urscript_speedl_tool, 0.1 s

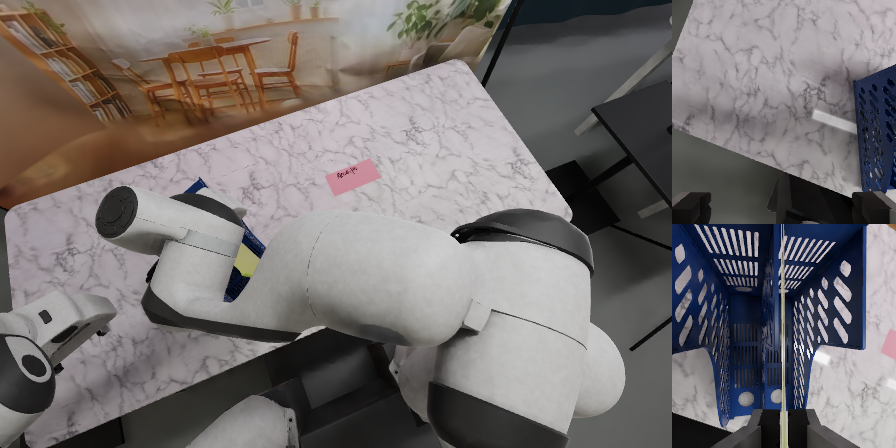R -242 683 208, 13 98 13, 65 -18 74, 4. L -450 647 12, 1 100 0, 72 -1 70, 78. Camera 986, 0 93 35, 100 0 0

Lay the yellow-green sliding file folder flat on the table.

speedl(in_tool([-0.046, 0.044, -0.122, 0.16, -0.24, -0.04]), a=5) # right
rq_move(254) # right
speedl(in_tool([0.000, 0.000, 0.000, 0.00, 0.00, 0.00]), a=5) # left
rq_move(0) # left
